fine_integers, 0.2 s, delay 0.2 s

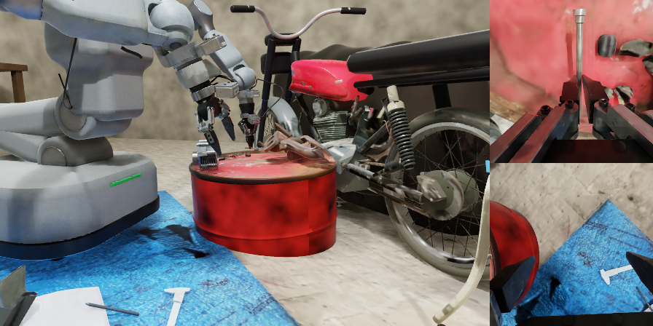R 451 -177 148, 34 20 -92, 0 -98 -21, 101. L 314 517 49, 11 -1 -99, -72 -69 -7, 7. Camera 723 -948 267, -28 94 -19, 96 29 0
45094,-17713,14833,-28895,485,-5145,10101,31367,51668,4906,-28571,12172,-1579,684

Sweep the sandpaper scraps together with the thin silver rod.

45095,-17709,14826,-28902,502,-5151,10136,22573,44244,4483,-26642,16218,-1064,0
